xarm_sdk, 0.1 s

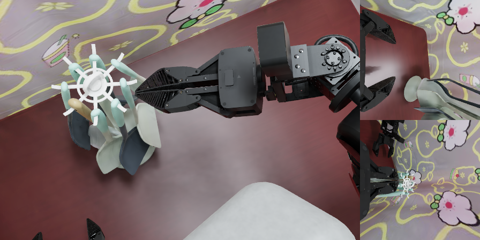R 351 -9 411, 38 87 -31, 92 -40 0, 0. L 262 234 84, 79 -12 -60, -15 -99 -1, 92. Camera 175 15 1017, 19 -9 -98, -42 -91 0
right.set_servo_cartesian([351.2, -8.6, 410.6, 179.9, -72.1, 66.6])
right.set_gripper_position(0)
left.set_servo_cartesian([262.0, 234.0, 84.3, -179.2, -53.4, -9.2])
left.set_gripper_position(850)

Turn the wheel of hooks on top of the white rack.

right.set_servo_cartesian([357.9, 3.1, 405.3, 180.0, -72.0, 67.5])
